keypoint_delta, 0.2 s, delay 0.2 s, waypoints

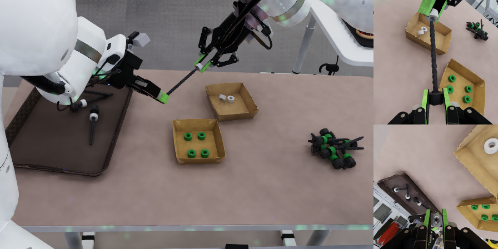R 85 565 867, -60 78 -17, 71 42 -57, 21. L -23 612 771, 79 61 12, 47 -46 -75, 25. Camera 709, 5 67 74, 100 -8 0

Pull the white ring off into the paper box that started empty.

R550520510515509488485491512 L499500501489511519512488481
